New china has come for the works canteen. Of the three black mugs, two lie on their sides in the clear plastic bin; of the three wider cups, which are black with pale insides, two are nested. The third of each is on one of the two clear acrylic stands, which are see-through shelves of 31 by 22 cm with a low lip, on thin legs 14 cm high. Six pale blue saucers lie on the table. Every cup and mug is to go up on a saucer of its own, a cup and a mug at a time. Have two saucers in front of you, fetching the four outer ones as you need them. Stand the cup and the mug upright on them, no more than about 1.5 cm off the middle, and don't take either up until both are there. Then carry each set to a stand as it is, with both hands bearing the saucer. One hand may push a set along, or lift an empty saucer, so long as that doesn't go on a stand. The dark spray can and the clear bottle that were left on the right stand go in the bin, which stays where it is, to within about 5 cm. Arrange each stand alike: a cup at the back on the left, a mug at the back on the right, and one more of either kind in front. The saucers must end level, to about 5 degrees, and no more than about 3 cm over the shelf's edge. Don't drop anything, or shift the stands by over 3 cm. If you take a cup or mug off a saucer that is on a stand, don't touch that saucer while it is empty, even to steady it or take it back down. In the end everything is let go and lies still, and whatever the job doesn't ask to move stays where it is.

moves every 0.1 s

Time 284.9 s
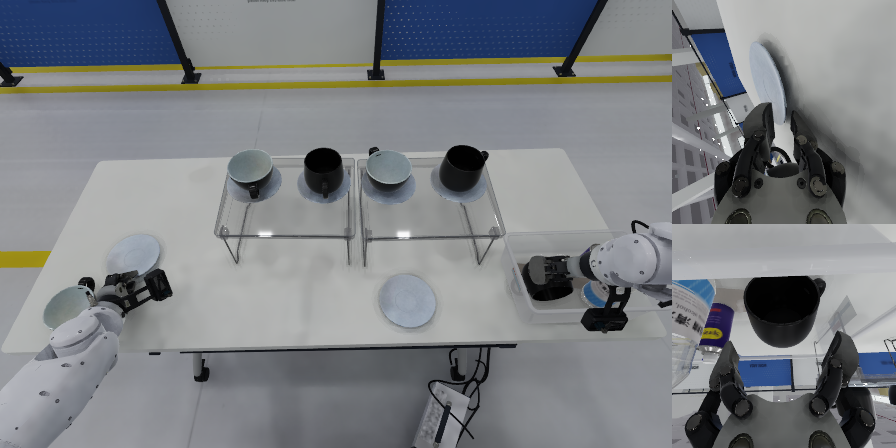C555 R615673339500593537400501498112e627566253 L367690347478553582515585449016e392615229

R501520499 L499506506500500500478
R501520499 L500505502499500501490
R501519499 L501503500
R501519499 L502503499
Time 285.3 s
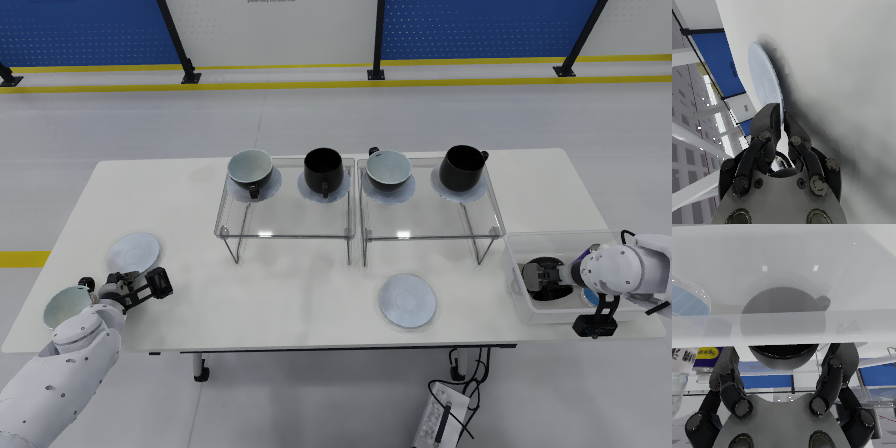C555 R615681338500593537400501498112e625570256 L366691348478553582515585450004e393615230

R500519500 L502503499
R500512500 L502491499
R501504499 L501479499
R501500500500500500460 L500468501
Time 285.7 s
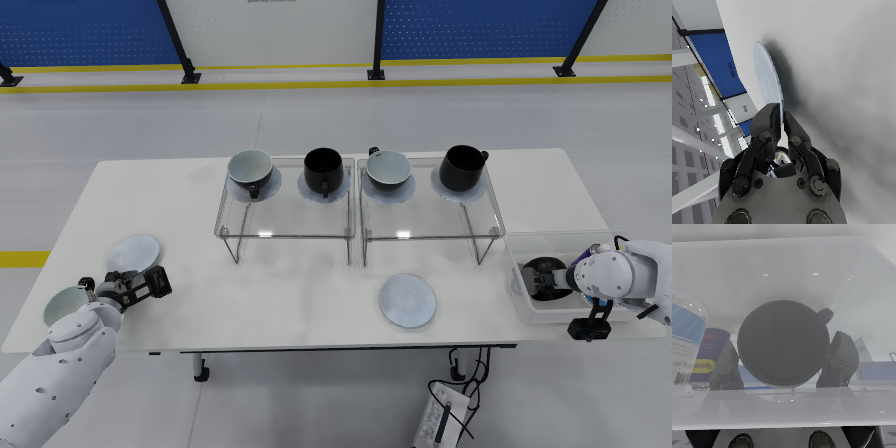C555 R615685338500593536400501498106e624572258 L367687347478554581515584448003e390613229

R500500501500500500460 L499464503
R500500500500500500460 L501477503
R501500500500500500460 L500490502
R501500500500500500460
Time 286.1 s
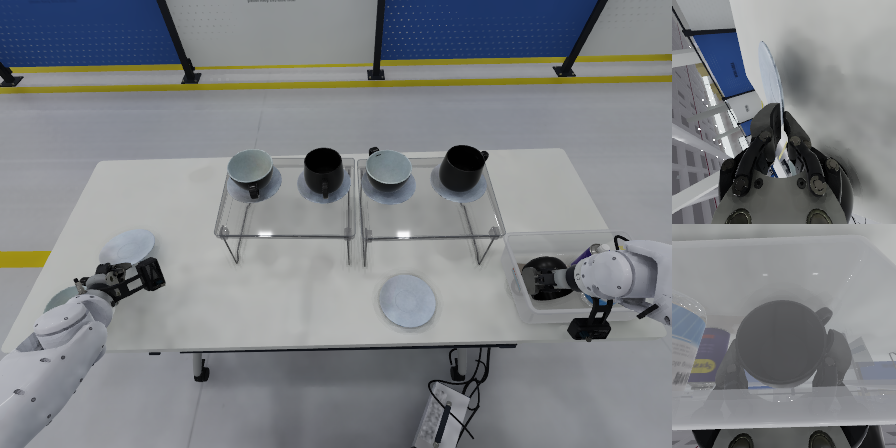C555 R615685338500593536400501498099e624572258 L367680348478554581515584448003e387610226

R500500500500500500460 L499498500
R500490500 L499497501
R500480500 L499497501
R499468503 L499497501
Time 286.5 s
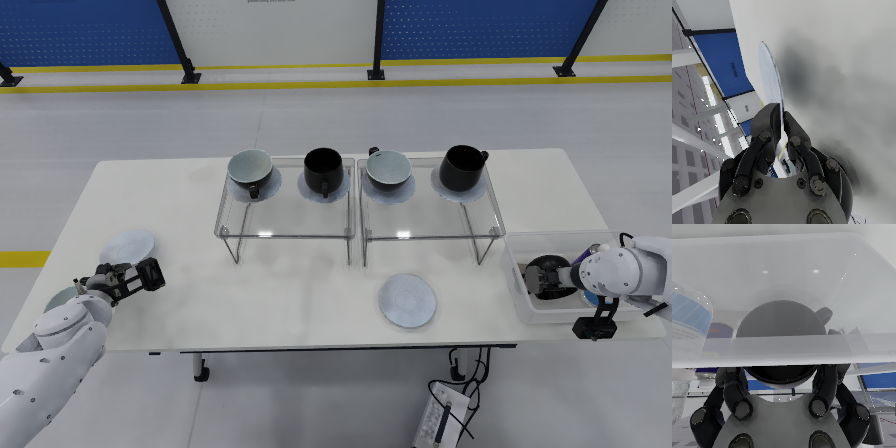C555 R616680338500594535400501498099e625569256 L367680348478554581515584448003e387610226

R499463503 L499498501
R499474503
R498477503
R498477500
